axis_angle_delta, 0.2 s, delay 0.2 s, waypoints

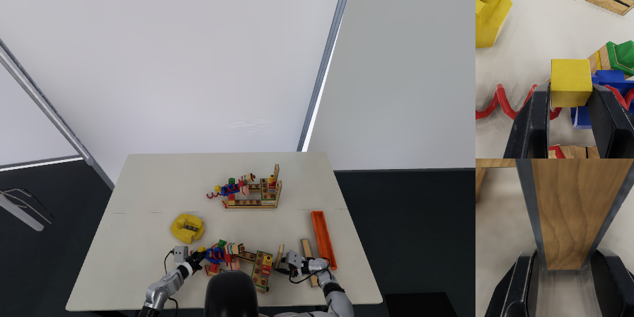R 245 -186 26, 27 82 -51, 95 -31 -1, 31. L 288 123 77, 74 -51 -44, -26 -82 51, 24. Camera -64 -9 1015, 67 -3 -74, -4 -100 0

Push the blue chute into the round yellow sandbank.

right position: 0.1 0.2 0.0; rotation: -0.31 -0.15 0.94 0.4; gripper: 1.8
left position: 0.0 0.0 0.0; rotation: -0.19 0.10 0.98 0.7; gripper: 1.0
